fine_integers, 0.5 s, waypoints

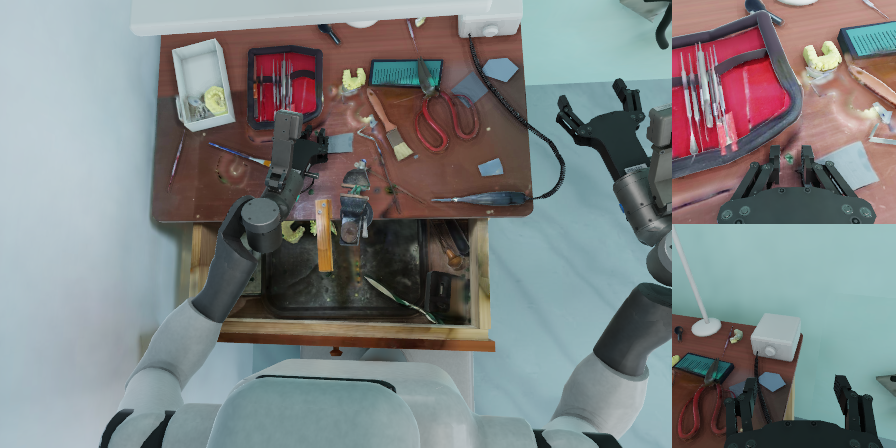R 467 -328 225, 93 26 -25, 27 -96 -1, 72. L 496 113 14, 80 -22 -56, -26 -96 0, 20. Camera 170 -70 973, 15 14 -98, 2 -99 -14
46686,-32847,22453,-23390,-3144,-18059,7240,49633,11316,1368,26448,-3527,14054,2030

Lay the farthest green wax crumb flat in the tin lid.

46686,-32847,22453,-23390,-3144,-18059,7240,49700,11322,1322,26443,-3498,14071,1370
